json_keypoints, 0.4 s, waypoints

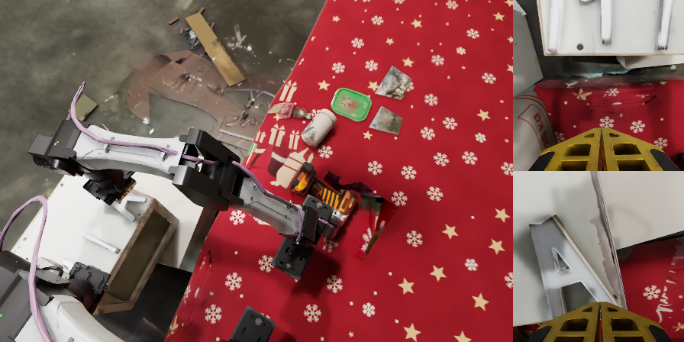R 422 -21 462, 0 1 -100, -10 -100 -1, 0. L 307 178 531, 16 1 -99, 13 -99 1, 0. Camera 37 19 1180, 18 -31 -93, -86 -50 0
{"right": {"points": [422.6, -22.7, 581.6, 423.1, -11.4, 461.7, 421.2, -31.3, 461.5]}, "left": {"points": [288.2, 175.9, 649.3, 308.8, 167.7, 530.9, 306.2, 187.5, 530.8]}}

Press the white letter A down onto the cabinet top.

{"right": {"points": [397.9, -23.8, 575.2, 401.5, -11.6, 455.4, 403.6, -31.5, 455.1]}, "left": {"points": [268.3, 188.8, 663.1, 297.9, 182.6, 546.5, 295.5, 202.4, 546.6]}}
